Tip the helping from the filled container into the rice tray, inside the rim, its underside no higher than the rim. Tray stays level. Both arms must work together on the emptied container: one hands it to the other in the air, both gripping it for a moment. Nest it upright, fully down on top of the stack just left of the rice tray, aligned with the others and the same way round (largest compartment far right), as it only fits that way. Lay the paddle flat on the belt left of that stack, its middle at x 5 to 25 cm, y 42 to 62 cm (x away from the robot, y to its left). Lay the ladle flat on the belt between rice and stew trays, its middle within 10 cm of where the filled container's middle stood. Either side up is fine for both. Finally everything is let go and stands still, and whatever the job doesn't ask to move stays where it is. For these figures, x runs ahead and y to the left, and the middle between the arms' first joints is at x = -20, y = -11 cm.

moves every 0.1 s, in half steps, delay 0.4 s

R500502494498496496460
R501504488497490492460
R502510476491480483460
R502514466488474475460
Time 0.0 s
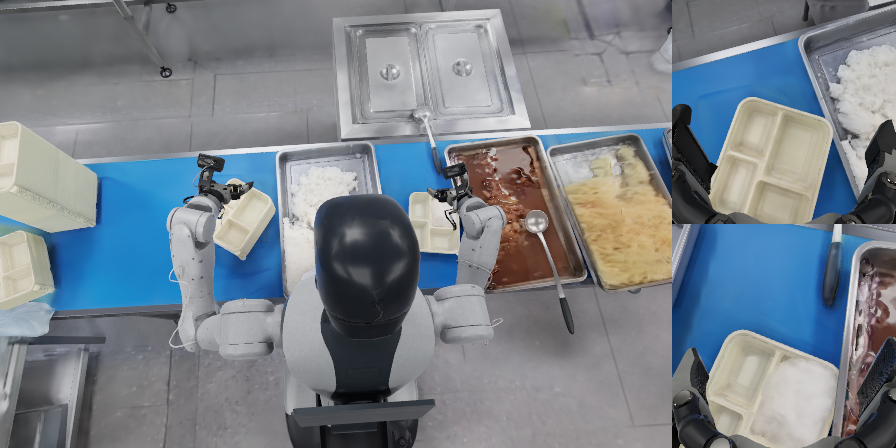C572 R590784382475559577595501530121e591776263 L417750373517559579598500479121e403758259

R505516456484466467460
R503518450482460463471e595450488
R507518448483458461487e609436487
R510522443481456459500
R508522442479456458500
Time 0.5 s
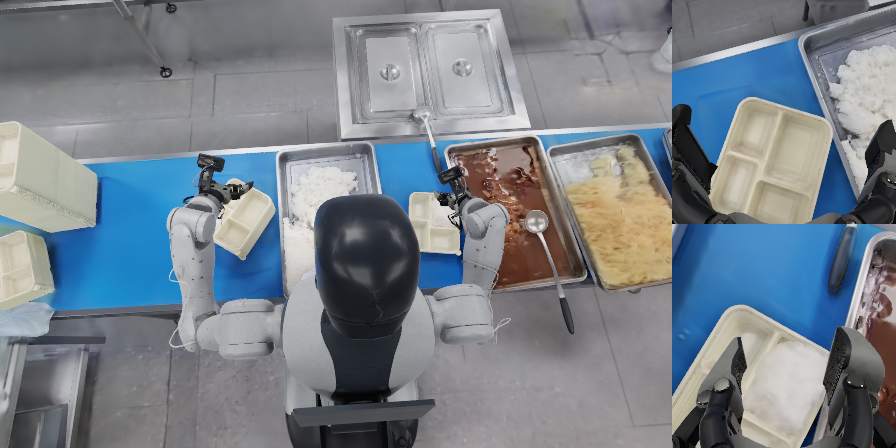C572 R590787377472568568589492545057e598773262 L417750373517559579598500479121e403758259

R506520446481456461500e584420508
R506520440482458463500e582412501
R511526431480460463500
R508532416482464467500
R506534410486468471500e536438464
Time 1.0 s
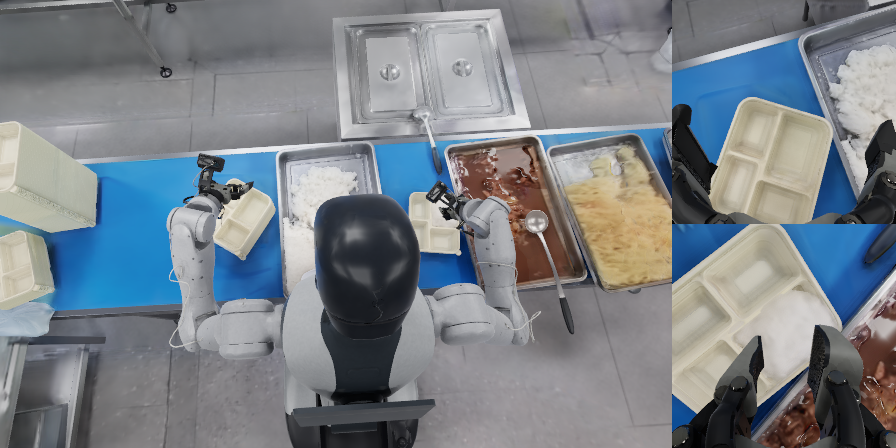C572 R591792364476586545560477576036e618760261 L417750373517559579598500479121e403758259

R507538398488474475500e530440448
R509540388487474477500
R503538396487478481500
R500534410489484485500e505464450
R500522438493488491500e514456473
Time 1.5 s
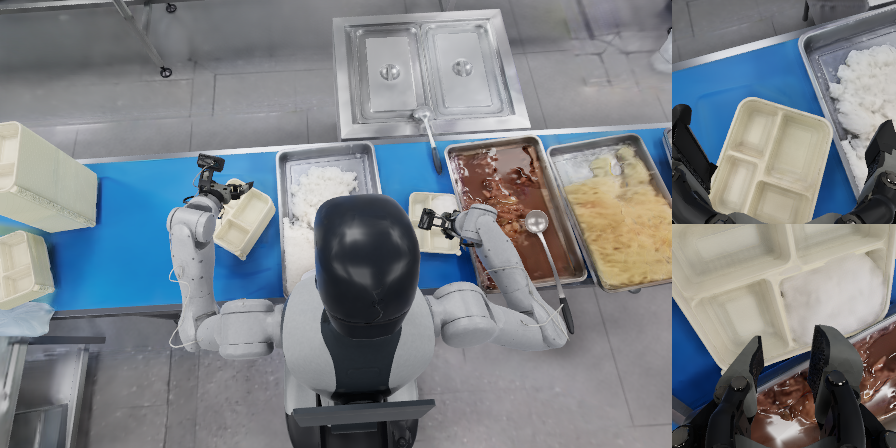C572 R592798345490595528527475593036e630745257 L417750373517559579598500479121e403758259

R503516456494490494500
R503508478496496496500
R499504490e506488502
Re506490504
hold
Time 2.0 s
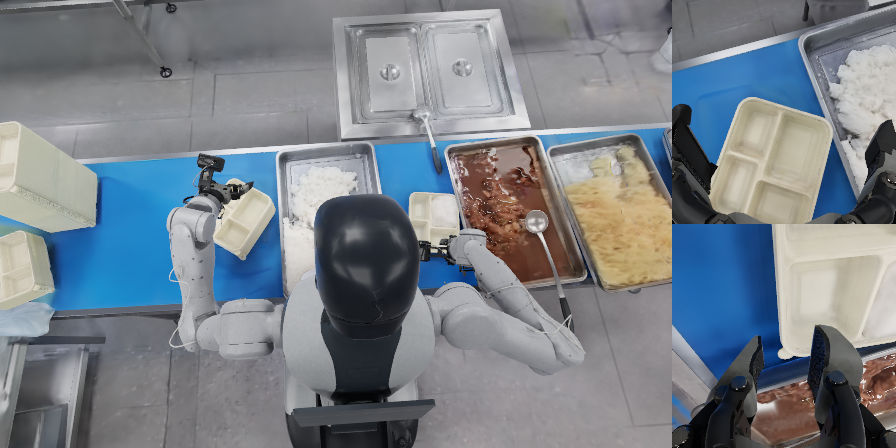C572 R593805325500598520509480598036e632736245 L417750373517559579598500479121e403758259

hold
hold
R504508506510500499500
R505518510518498497500
R501542508516500501500e497490482
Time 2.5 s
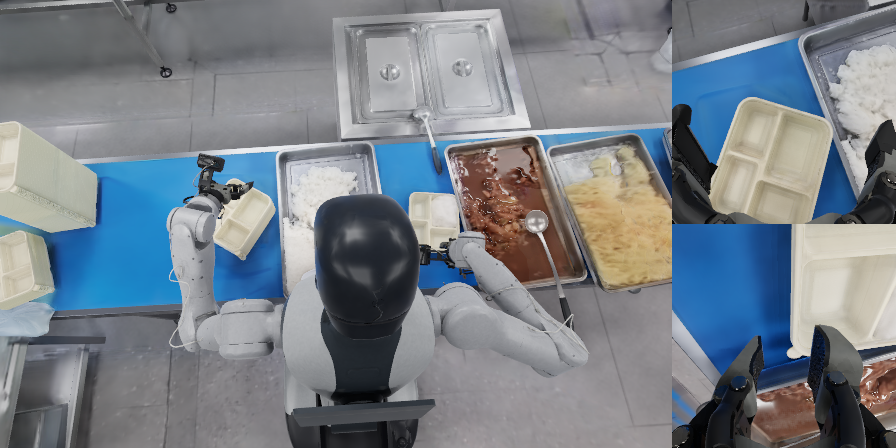C572 R593806323500598519508481598036e633734245 L417750373517559579598500479121e403758259

R501558512516500503500e512478505
R507558511506498498500
R504554504
R501532510
R501520508
R500510506500500500463e507494515
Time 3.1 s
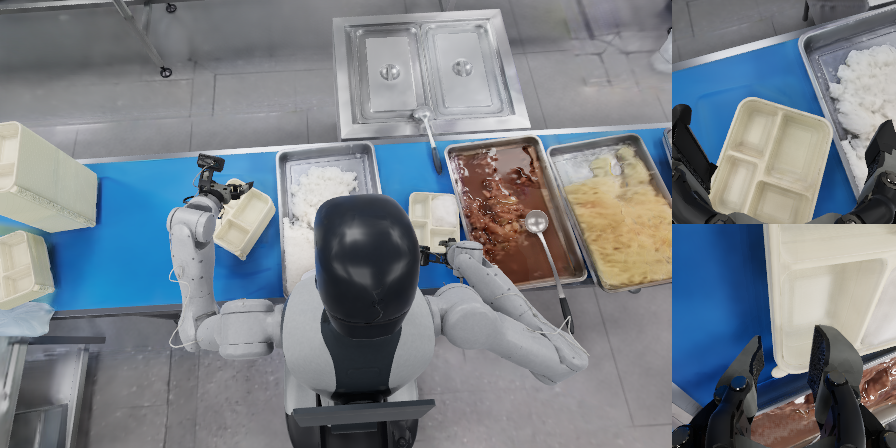C572 R595814328501594533507467594036e632734242 L417750373517559579598500479121e403758259

R500504504500500500463e505492510
R502500502500500500476
hold
R500502498500500500496
hold
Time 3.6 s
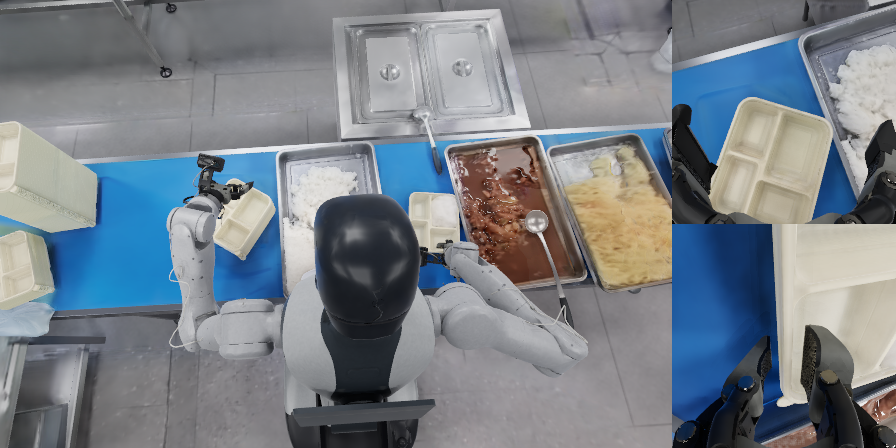C572 R595820329501595532507468594014e633734246 L417750373517559579598500479121e403758259

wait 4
R496500500
R492498499
R480496499
R472494498
R466478506502498500496
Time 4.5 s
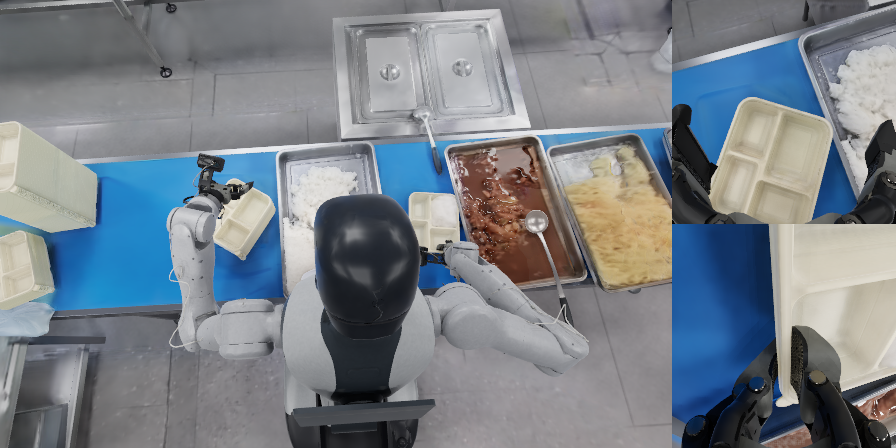C572 R595820329501595532506467594005e634734247 L417750373517559579598500479121e403758259

R465464514504500500496
R464442526508500501496
R468428532510500501496
R455422537508506501496
R443420538506514500496
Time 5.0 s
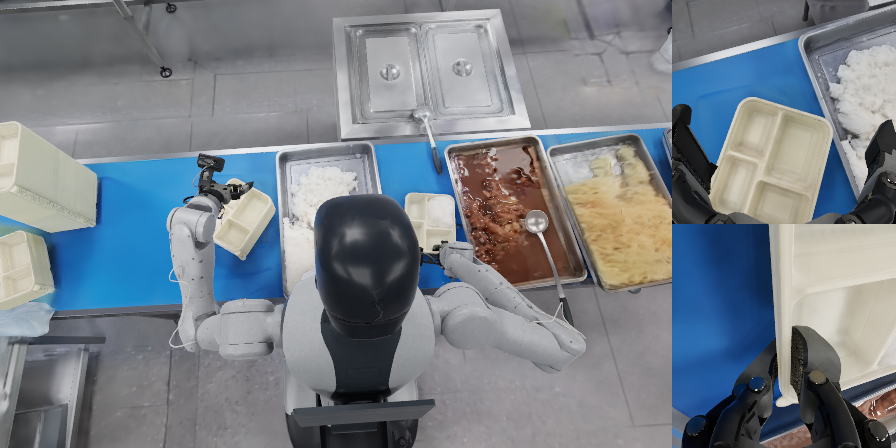C572 R590818329502595532507468594004e633736249 L417750373517559579598500479121e403758259

R415424540504522502496
R397428541502530504496e513444719
R387430539498534502496e498352795
R428444529498532496496e498346748
R424434529493548489496e453306784
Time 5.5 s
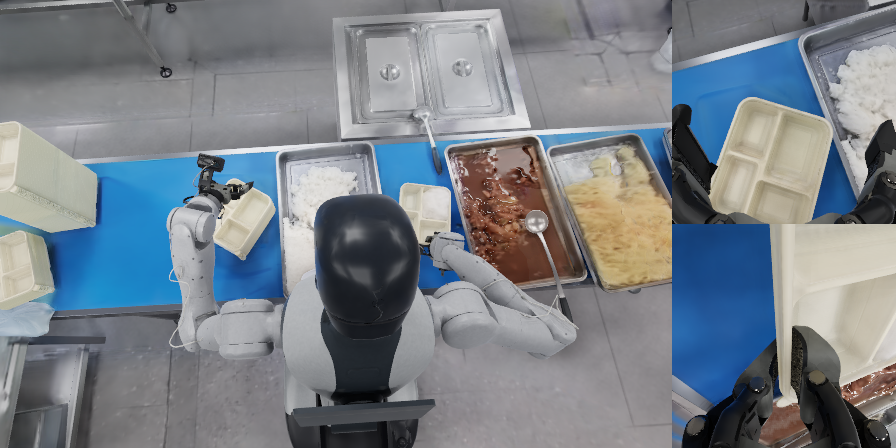C572 R580803333506594533515467593004e632741259 L417750373517559579598500479121e403758259

R414424534487560487496e408270803
R397414539485568485496e368266800
R383410548481572483496e339272784
R372406556479574481496e316282758
R362404563481572481496e301302719
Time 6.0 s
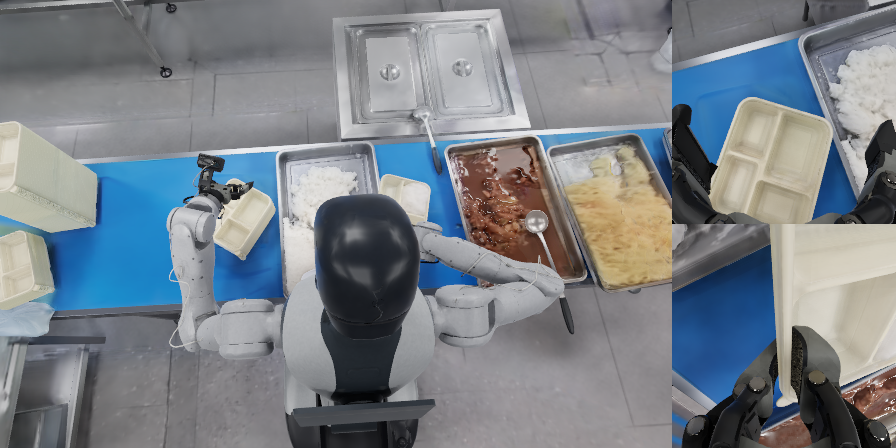C572 R556797336495595530526473593004e629739288 L417750373517559579598500479121e403758259

R347406568485564485496e298334671
R335414563490552495496e314384616
R338434547495530508496
R354460520487522515496
R357466513485522519496
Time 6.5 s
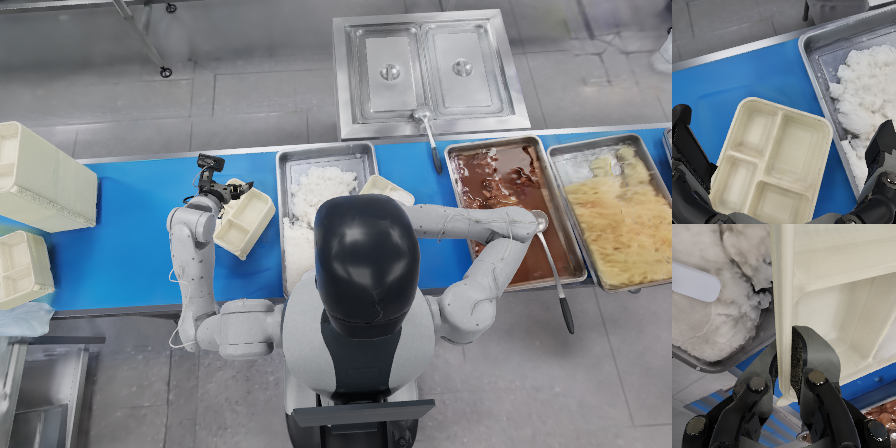C572 R529788338498599510557493582004e609724322 L417750373517559579598500479121e403758259

R357468511487522519496
R359468511487522519496e398494503
R359468509485522519496e396490497
R363466515487522517496
R367466513487522521496
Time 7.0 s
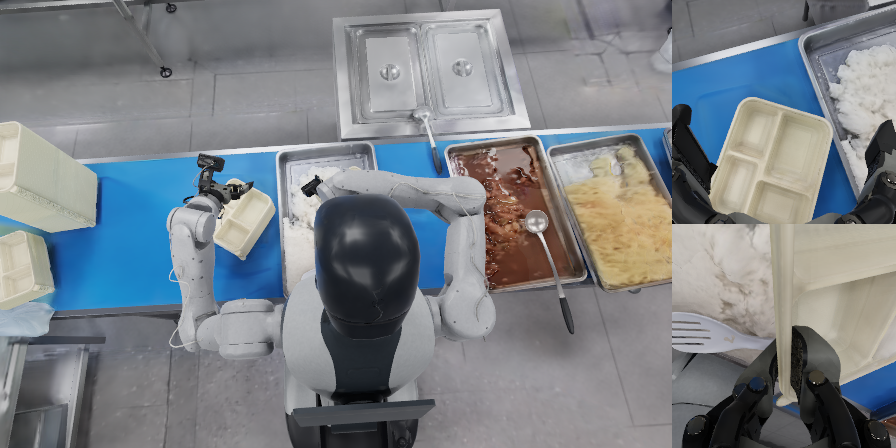C572 R493776347491600500579507561004e575713337 L417750373517559579598500479121e403758259

R373466510484522523496
R407468514482520529496
R435466518484516535496e494520496
R474468526483516543496e546538507
R502468536483514547496
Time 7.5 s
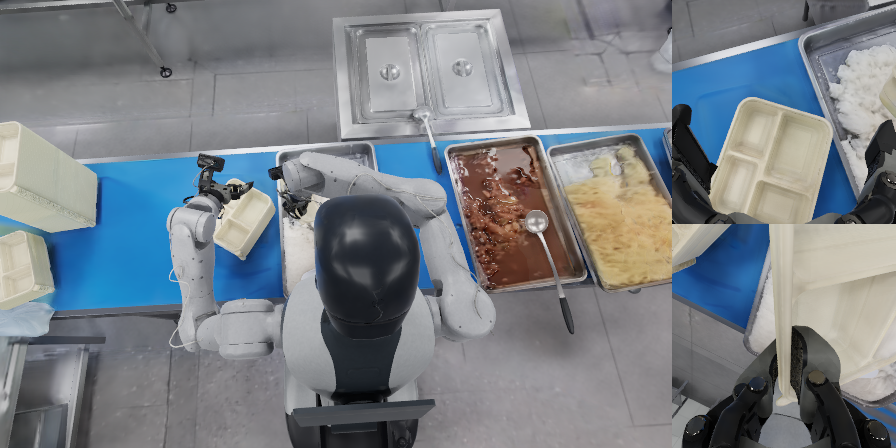C572 R460769351474596491586528542004e553714335 L417750373517559579598500479121e403758259

R521472540483514551496
R526474536483514551496
R542478531483510549496
R556480530483506549496
R574486531485506549496
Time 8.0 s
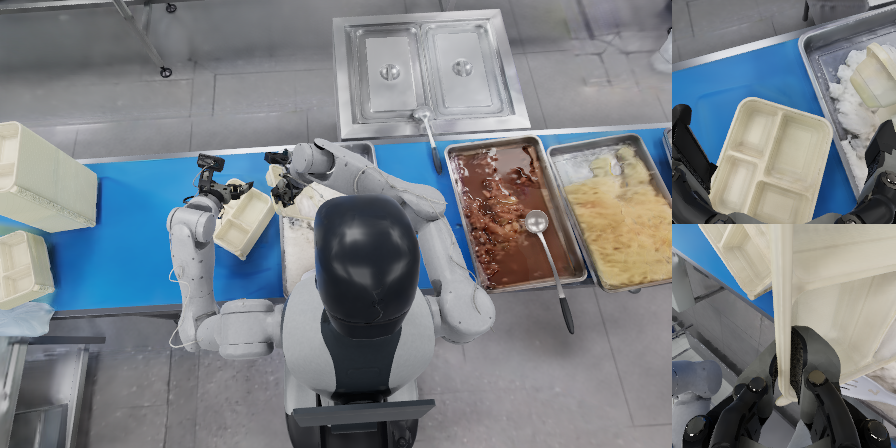C572 R449761357441579483575561525004e556724334 L417750373517559579598500479121e403758259

R586492530487504547496
R594496526487502547496
R594494528487502547496
R584496526487504541496e531548456
R576498525489504537496e518538465
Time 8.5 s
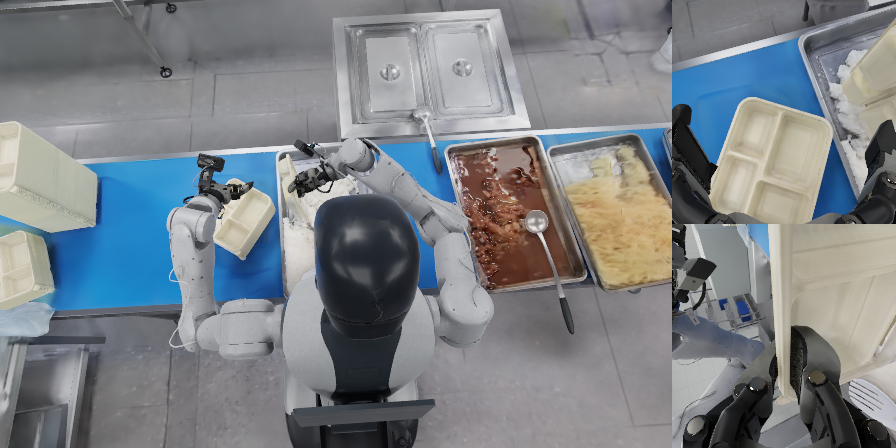C572 R461756364412543479542590511004e575742328 L417750373517559579598500479121e403758259

R553496516492502528496
R535498514495502516496
R516494507497500508496
R506496504
R502496500
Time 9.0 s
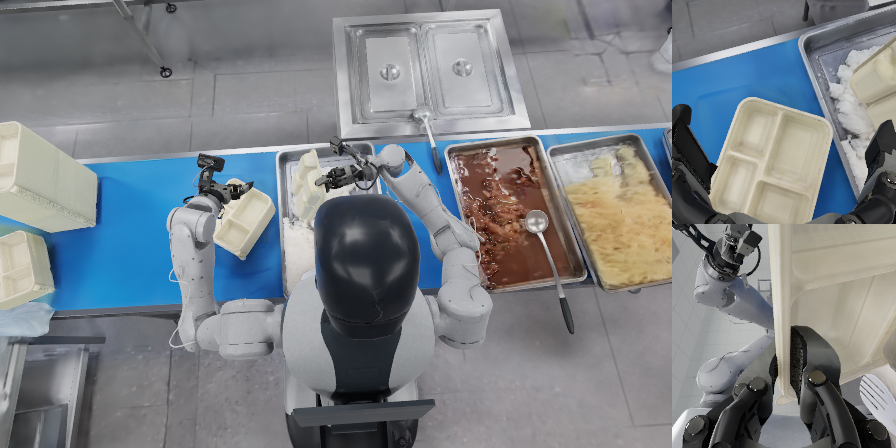C572 R481755368403506477506600502004e585753319 L417750373517559579598500479121e403758259

R500496500
R500496500
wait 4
R490494497502500498496
R480490495502500494496
R457482489505498486496 Le475478486
R439476484505496480496 Le467472482
R425468479510492475496 L498506498
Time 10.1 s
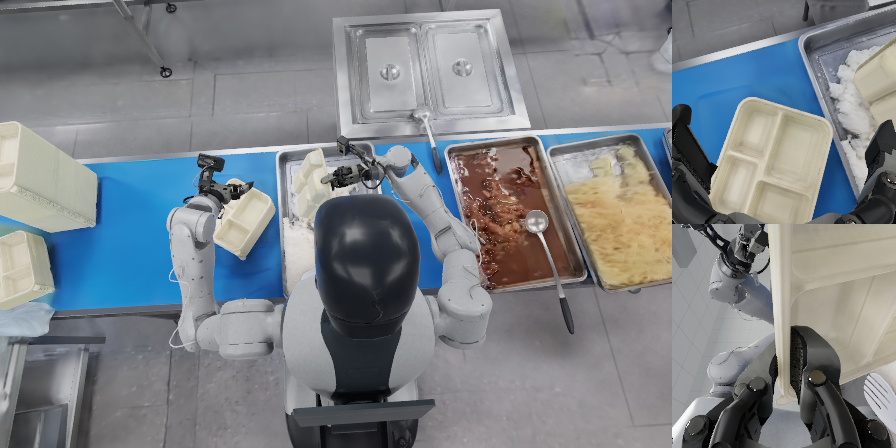C572 R484754370403501477501600500004e585754318 L417750373517559579598500479121e402758259

R419468477514490471496
R429476479518482467496
R443486480522476463496 Le473472486
R461502487527472458496 Le469470484
R469508488529468456496
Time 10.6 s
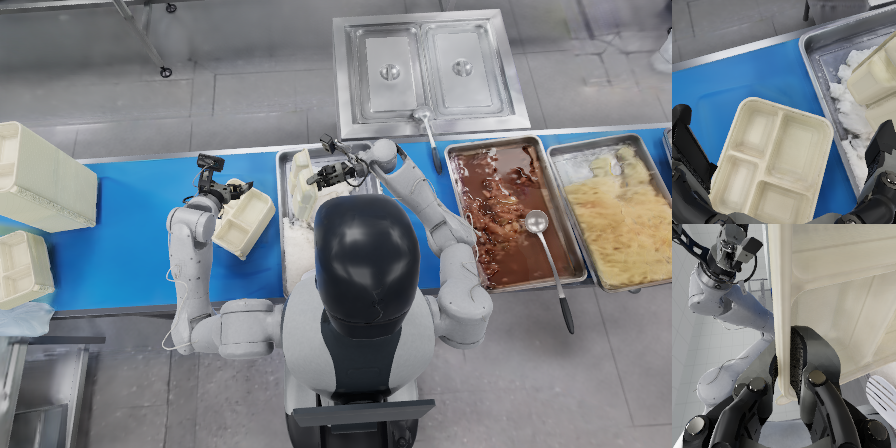C572 R472750367405518475518598504004e580748323 L417750373517559579598500479121e399755257

R475514490531466456496
R475514490531464456496
R477516490531464454496e386388494
R477516488531466456496e374368472 Le483480491
R492524493539466460496 Le483480491
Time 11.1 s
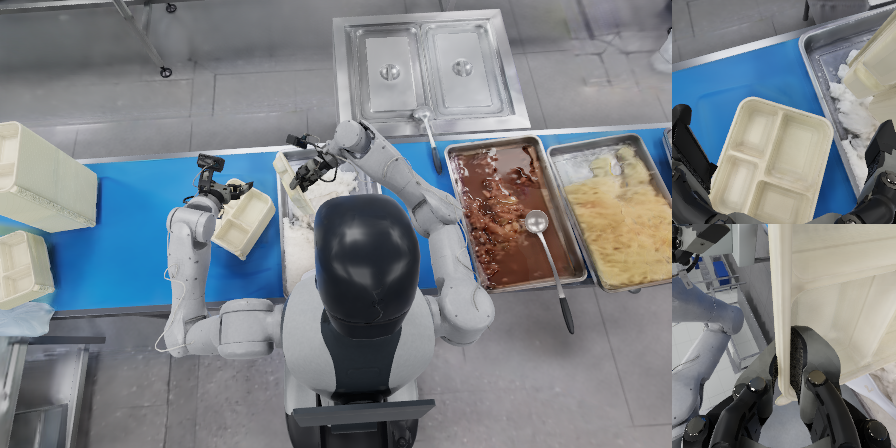C572 R461750362426555462546583531004e564728333 L417750373517559579598500479121e396752255

R514538507549464461496e424426463
R524544500548460471496
R534552498547458479496
R544556495545458485496
R548556495547458487496
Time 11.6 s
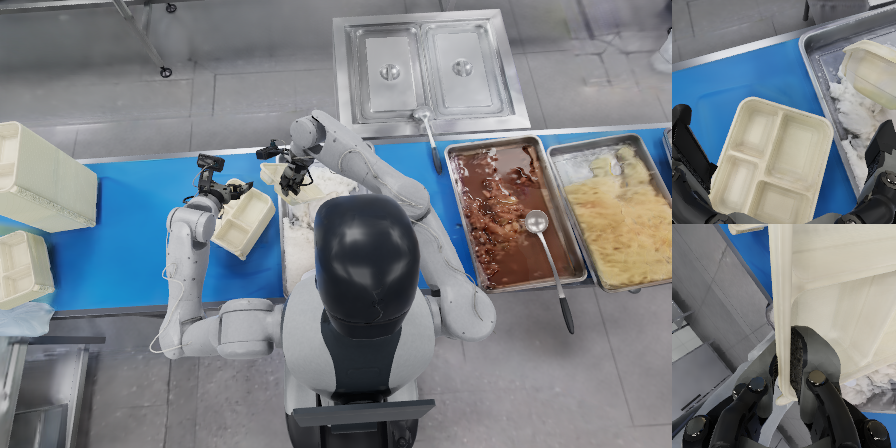C572 R458756359463585463553552566004e541703332 L417750373517559579598500479121e394750254

R551554493547456485496 L512504505494496500460
R549554491545456485496 L523508510490494499460e478474525
R547554491545458487496 L549516523480490503460e468456566
R547556491545458487496 L566524532470486502460
R543550493539460487496 L593530542460482503462
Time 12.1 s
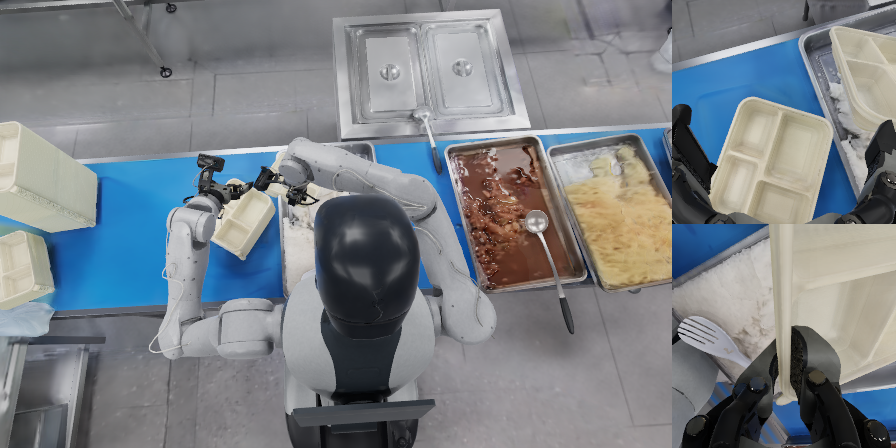C572 R465769358485599494528510596004e545693331 L417750373517560579598499480115e394749256

R539544493535466488496e508496501 L607530551454478503476e530450682
R526530496525476492496e508504505 L620528558454478501492e532398687
R517524489512484495496 L614530560452474503500
R508510499508494499496 L595530554453476507500e564356655
R506504500 L583526552457476509500e587374634
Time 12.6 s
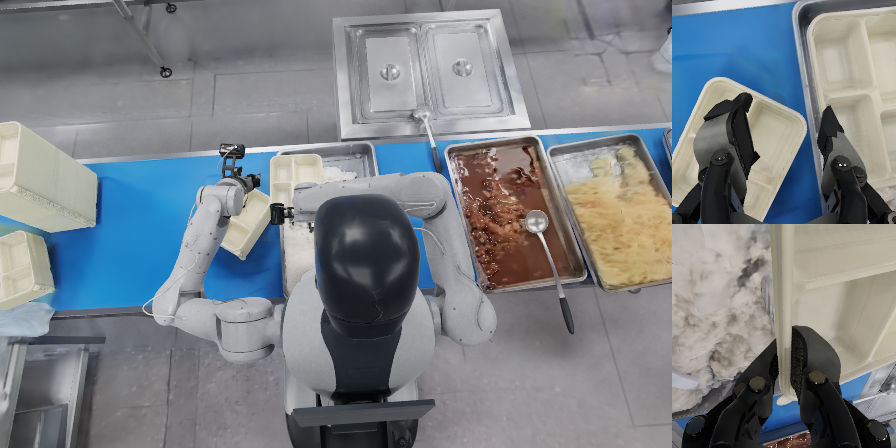C572 R475782356492595529491470595004e549686331 L431759379506579561600495497045e392740278

L551510542473482508500
Re508512507 L530502528486490505500
R500498504e508512507 L513502513494496502500
L506498506
L500496502
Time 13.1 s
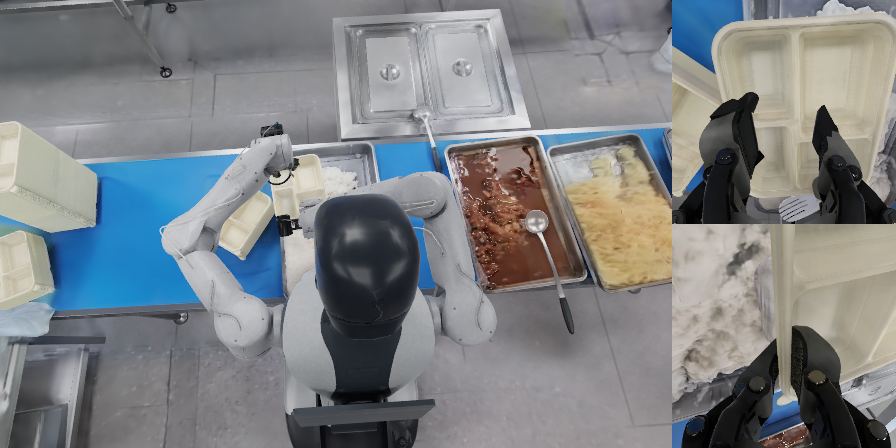C572 R478785355491592537482462591004e550686331 L456768390498596527599498517040e404717313

L500496502
L500496502
hold
hold
hold
hold
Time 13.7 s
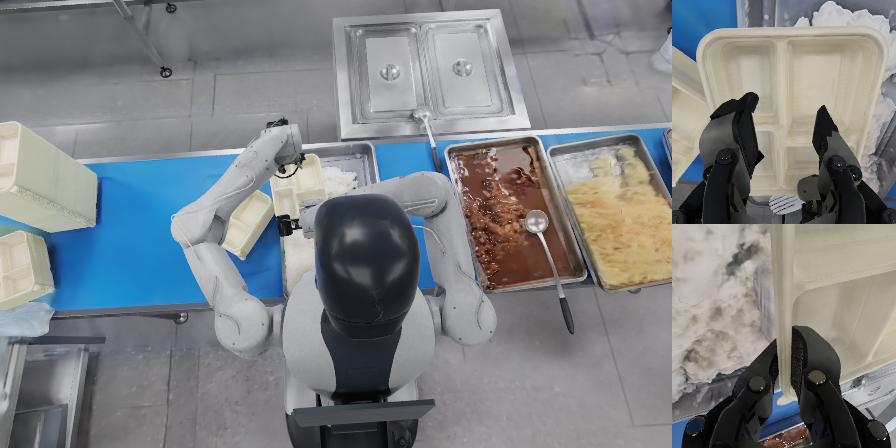C572 R478785355491592537481462590004e551687332 L459769392495597522598500520040e411713318

L498516500490500499500
L498534498482500499500
L494562500478498501500
L494578500476498500500
L496576498482500499500e531510514
L498562498492500499500e516504507
L494538502
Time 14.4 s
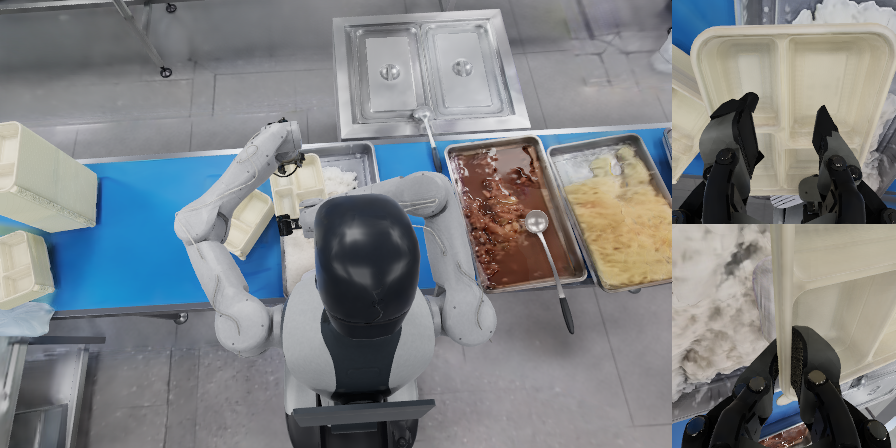C572 R478785355491592538481461590004e551688332 L459773392496599515598501520040e413713320

L498524500
L502514498498500500460
L502508496498500500460e500494502
L502504496500500500473e498492500
L500500498500500500486
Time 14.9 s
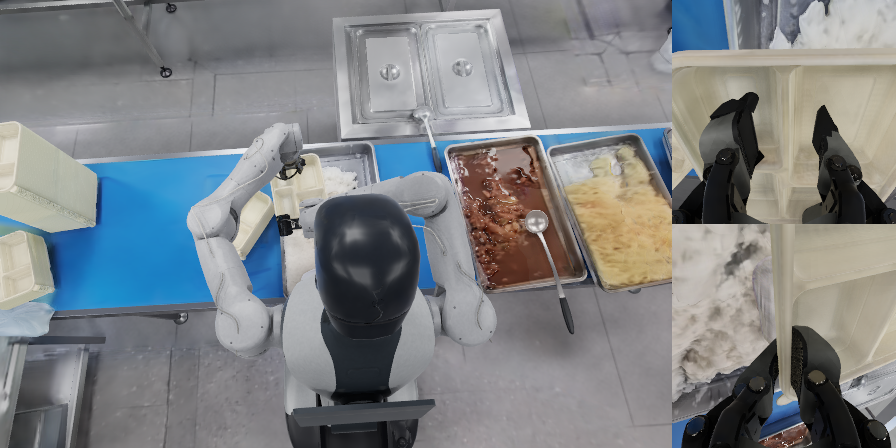C572 R478785355491592538481461590004e551688332 L458787393496600506598503520040e418715322

L500500498500500500486
L500500498500500500486
hold
hold
hold
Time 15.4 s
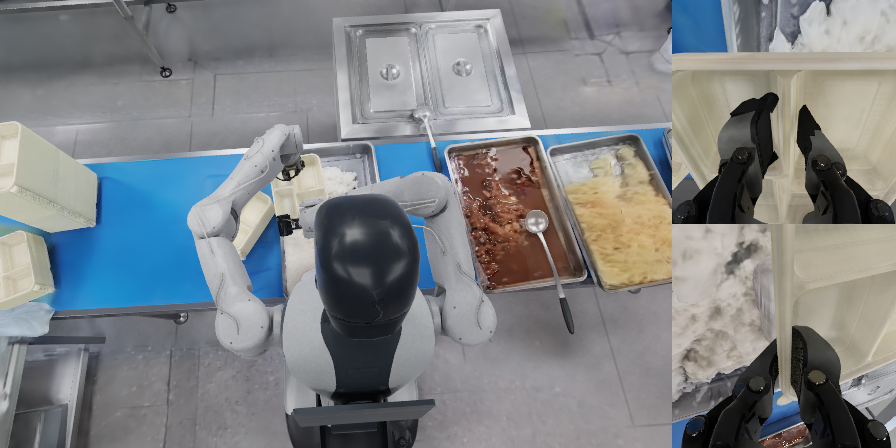C572 R478785355492592537481462590004e551688332 L458788393496600506598503520014e419715322

hold
R500500500500500500533
R500500500500500500533
R500500500500500500526
R500502500500500500507
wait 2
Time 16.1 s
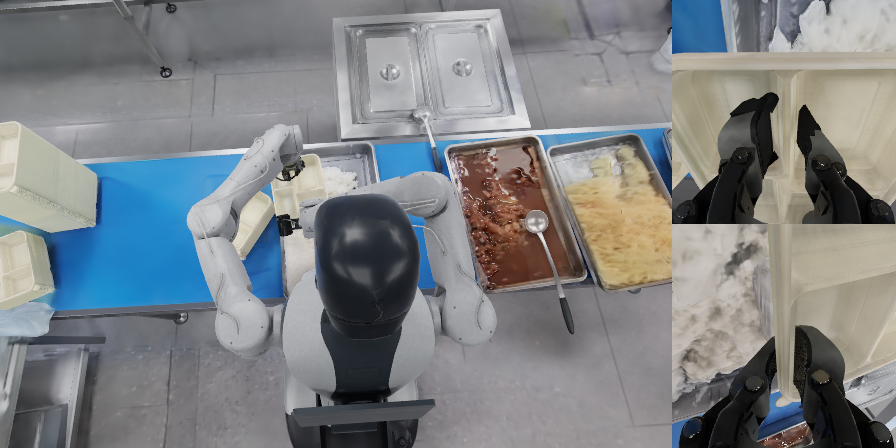C572 R478785355491592537481462590020e551688332 L458788392496600506598503520014e418715322

hold
R502490494
R503480490
R507458484
R511442483500502500500 Le502480504
R530442500502510506500e550478503 Le502476504
R549452517505518510500e570486507 L496496504
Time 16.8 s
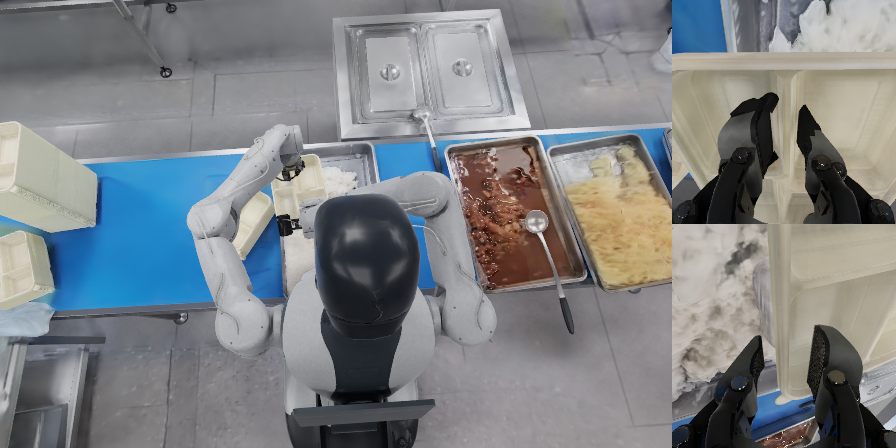C572 R478784355491592538481461590036e552687332 L458788392496600506598503520014e418714322

R581478545507530515500
R598494565509536519500
R615506580509542521500
R617510582509542521500e616532500 Le502476504
R617512580509542521500e613542493 Le504474504
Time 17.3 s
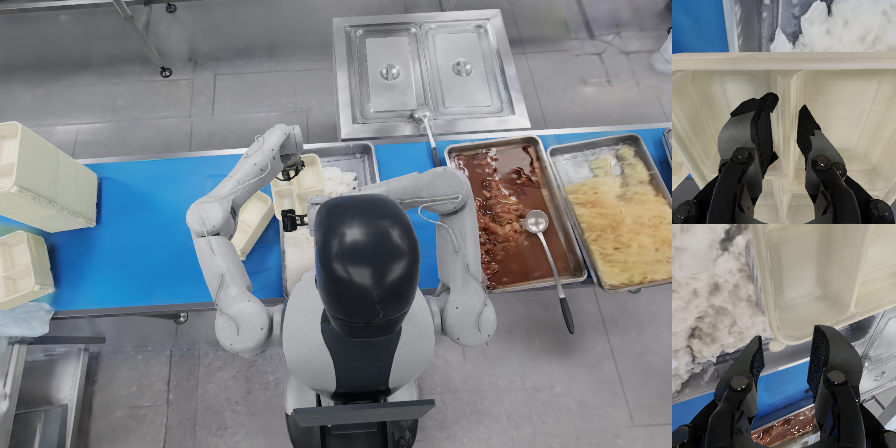C572 R486773355491591541492459591036e562683332 L458788392495600506598504520014e418712323

R617518576507544522500 L494498504
R617516576507544522500 L490496495500504498490
R617514578507542520500 L483492489498508498490
R617514578509542521500 L457484479500516498490
R619514580509544521500e576554471 L440476474502524498490
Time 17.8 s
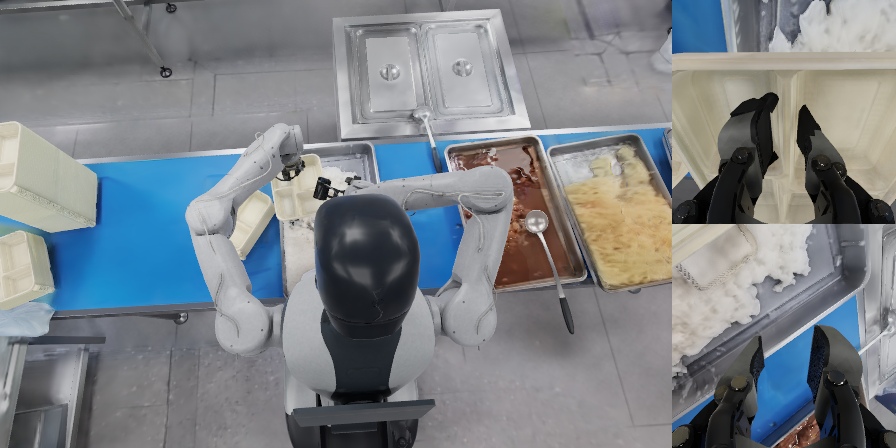C572 R512774375490585553531452582036e587687332 L458788392495600506598503520014e418709323

R617524578509544521500e566562470 L416476464502530498490e427456455
R613532576509544523500 L409480458500536498490e425458445
R611546572507542520500 L399490453500536500490
R609554571507540520500 L401500451500536498490
R608560571507540518500 L403506449500538496490
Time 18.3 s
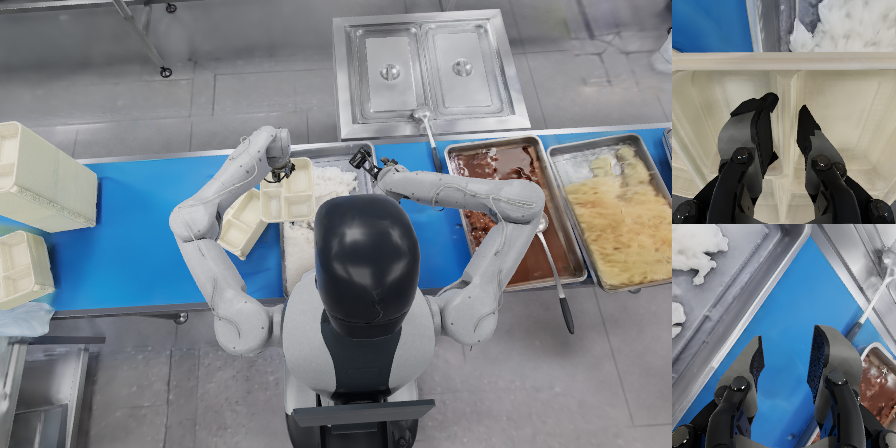C572 R539777395496578562566456560036e606697326 L448784388498600507600502505014e409707317

R610562569507540518500 L403506451500536494490
R606562569509540519500e503572490 L417506456500530494490
R608564569509540519500e492576493 L429504459500526494490
R596562561505536518500 L456504471500520494490
R585558554505532516500 L475504480500510494490
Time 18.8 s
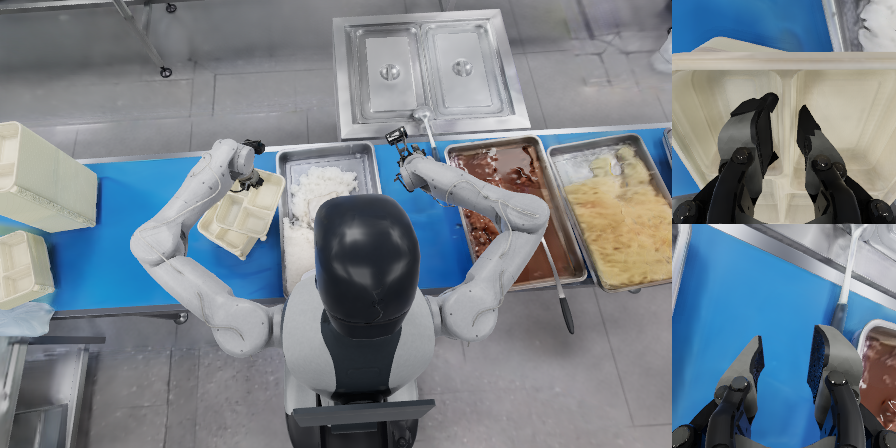C572 R565788414505573568590467529036e614710322 L423782378500600509595503468014e392701302

R555538540505522512500 L499504490501504492490
R536528524501516508500 L507504492499500492490
R513512513500508504500 L512504495498500494490
R500504504 L512504497498498494490
R494502500 L514504497498498494490
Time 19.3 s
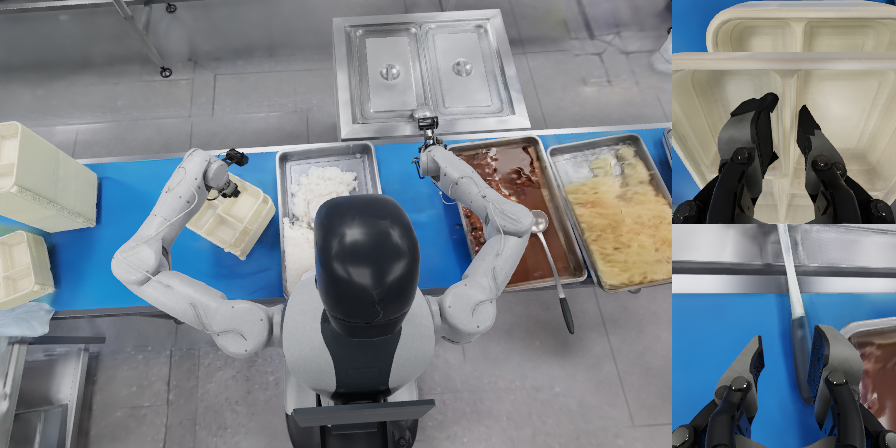C572 R589800430515569571598480498036e611724322 L408783371502600510587503451014e385701292

R496502500 L514504495498498494490
R496500500 L508502499
L506500498
hold
hold
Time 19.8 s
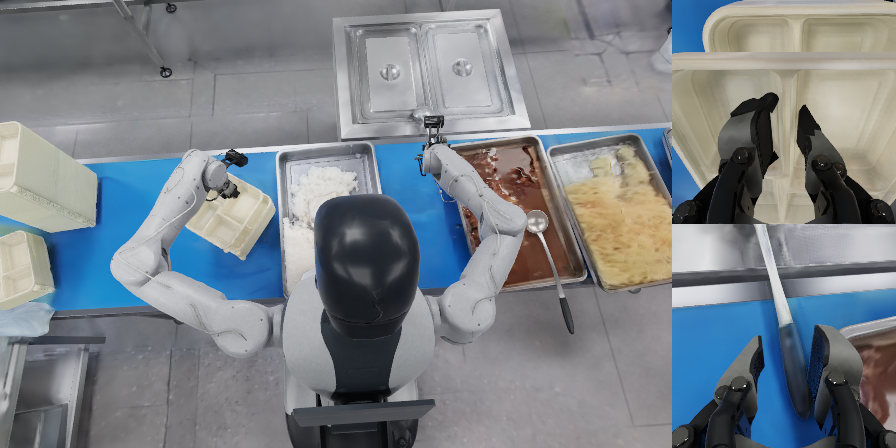C572 R593803433518569570598482493036e609726323 L408783370503600509587502451014e385701291

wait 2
R500516506 L504512506
R503530514 L507522511
R508550525 L509542511
R512558533 L507554509
R512550531 L504558502
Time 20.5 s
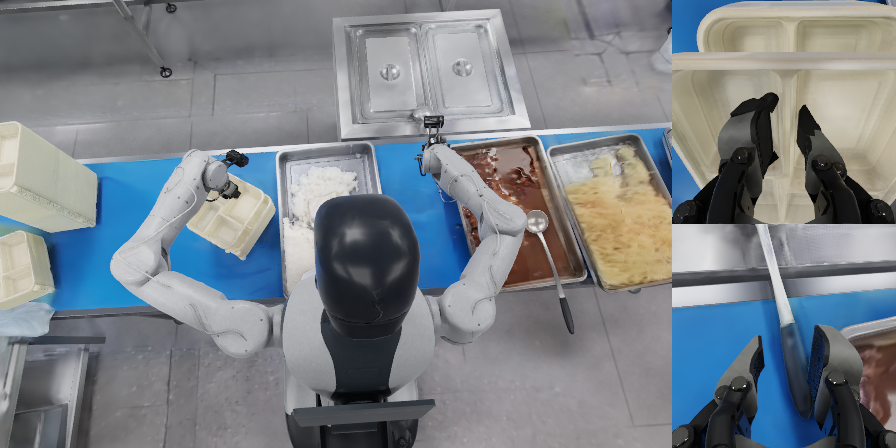C572 R592803433517569570598483493036e607727323 L409783371504599509587501451014e385701291

R512536527 L500554498
R511524519 L498544496
R509522513 L498536496
R506522504 L498524496
R502524502 L498516496
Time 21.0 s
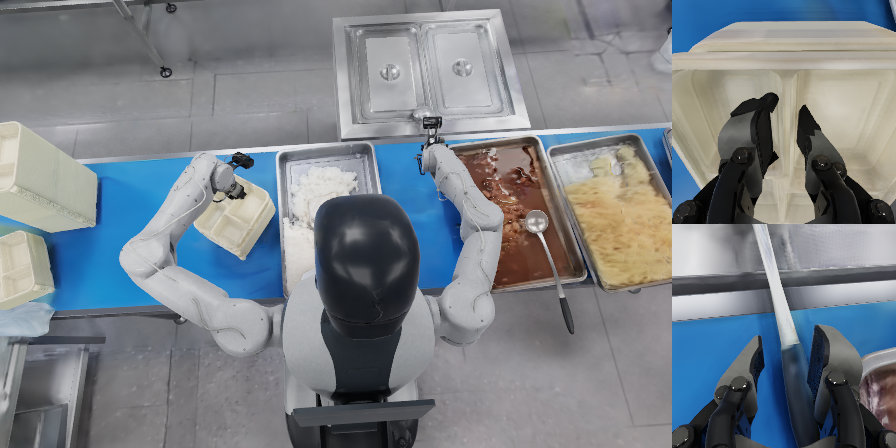C572 R594814440517570570598483494036e596733327 L411793373505599510587501451014e387704295

R498520500 L498508498
R496516498 L498506498
R488508493 L498504498
R481504489 L498504498
R479502489 L498504498
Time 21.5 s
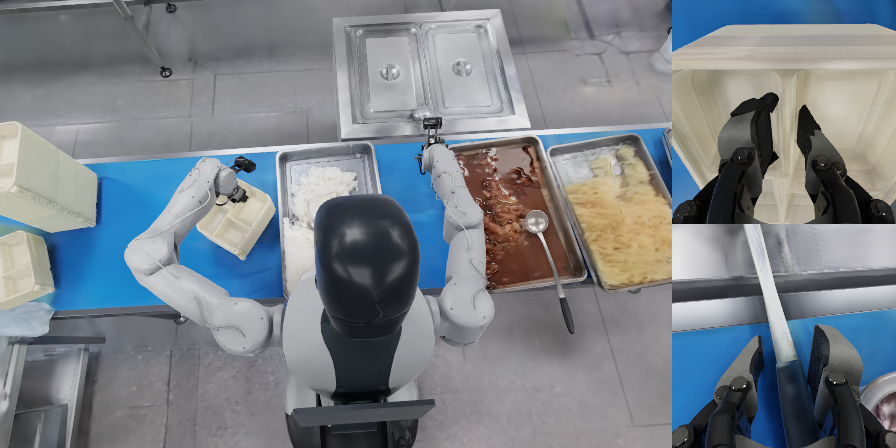C572 R596819442517569570598483493036e586738329 L411799373505599509587501451014e388706297

R486498493
R496486494
R504474494
R511460483498492500500
R512454471494486502500
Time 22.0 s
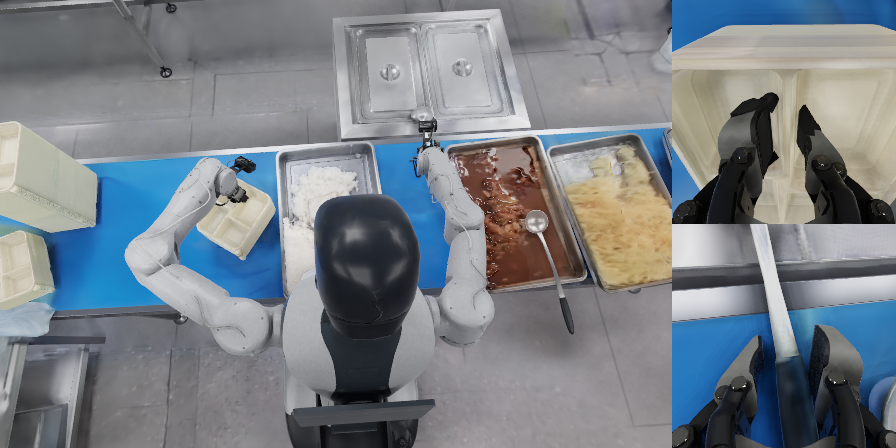C572 R592821440517570570598483493036e588738328 L411799373505599509587501451014e388706297

R515460455488482503500
R511468449486478503500e579470463
R511478459490480501500e558484468
R510484471494488502500
R509494483496494500500
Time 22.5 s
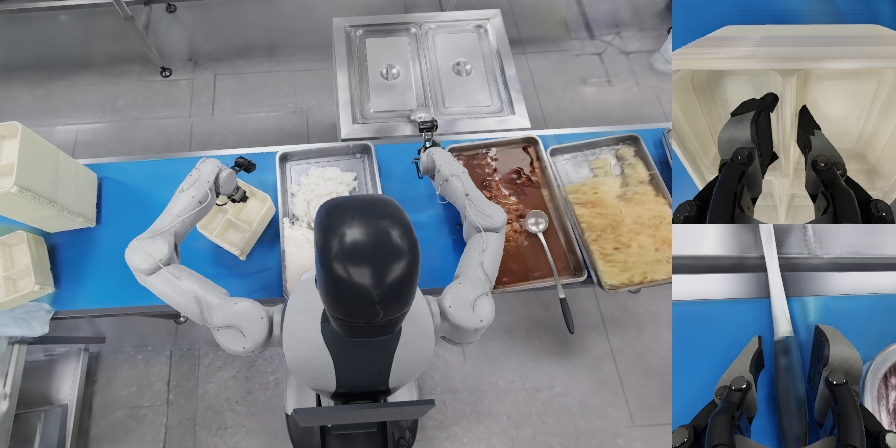C572 R590815435511573568599484501036e601732325 L411799373505599509587501451014e388706297

R506496496
R506498500
R506500500
R506500500
R506500500
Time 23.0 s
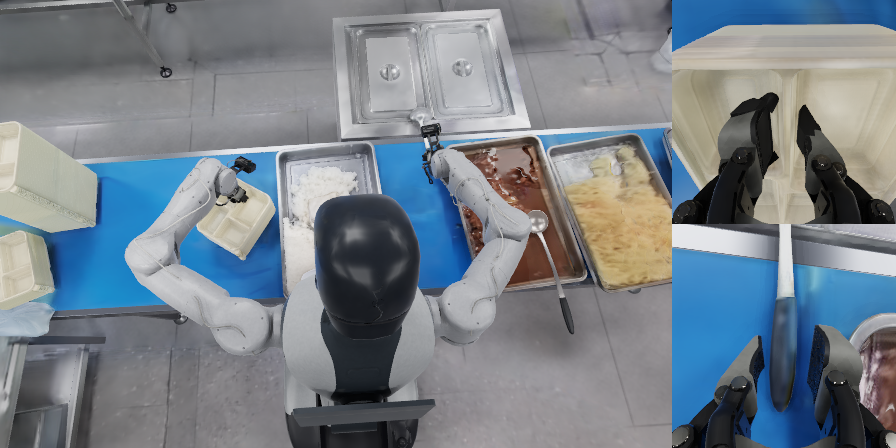C572 R591811427501578563598487514036e612728320 L411799373505599509587501451014e388706297

R504498500
R504498500
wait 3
R495510510506500500500 L500500500500500502520
R493520518512500503500 L500500500500500502520
R490538525510500503500 L500500500500500500517
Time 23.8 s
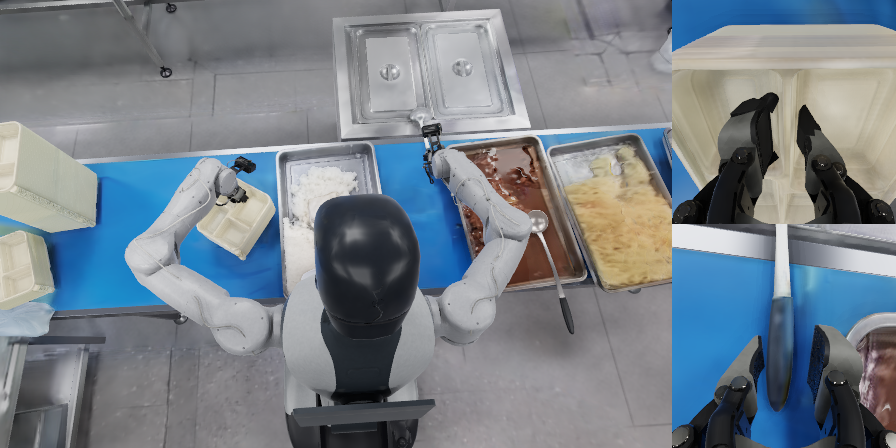C572 R591811427502578563598486514036e612728320 L411799373505599509587501451014e388706297

R490546531508500503500 L502498502
R490542529 L502488502
R490536523 L502476502
R493524520 L508452501
R493516514 L512432499
R496510506500500500492 L522424493
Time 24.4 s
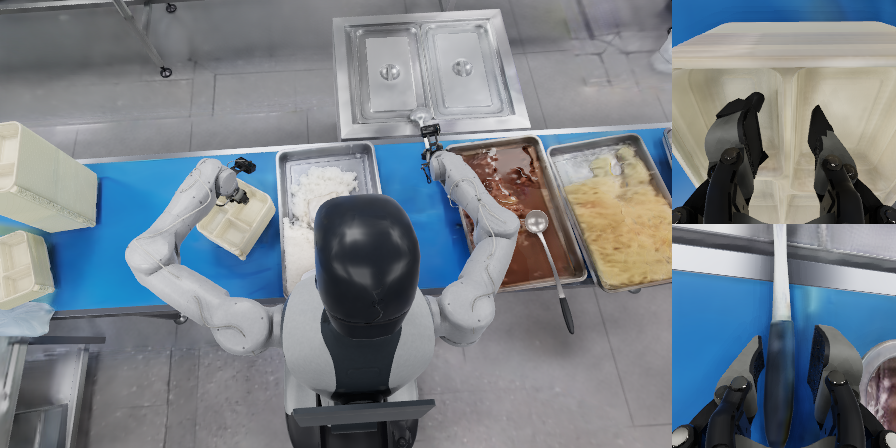C572 R591817433501572569598486513036e606733322 L411800372504600509587501451033e388706296

R496506502500500500492 L529424488
R494504500500500500466 L529442486
R494504500500500502470 L525460490
R496502500500500502476 L514480495
R496502498500500500476 L506490500
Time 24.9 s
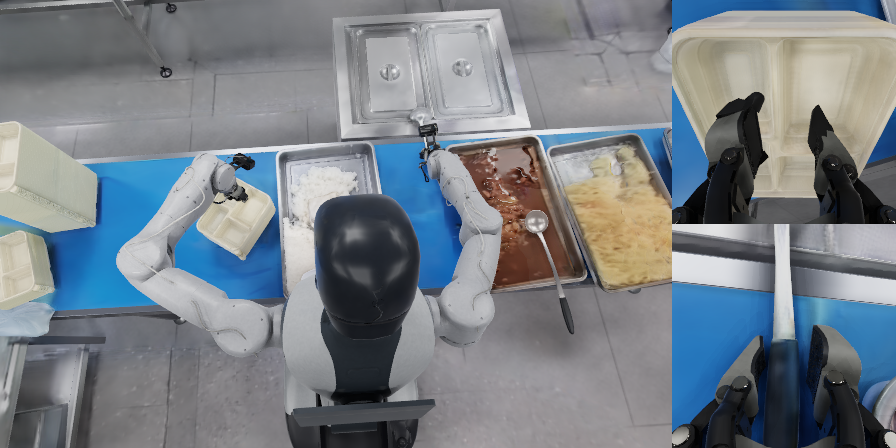C572 R591821436501572569598486513032e598737325 L414788370504600508587501451033e386702294

R496504498500500500476 L500494502
R496502500 L500496502
R500502498 L502496504
L502496504
L502496502
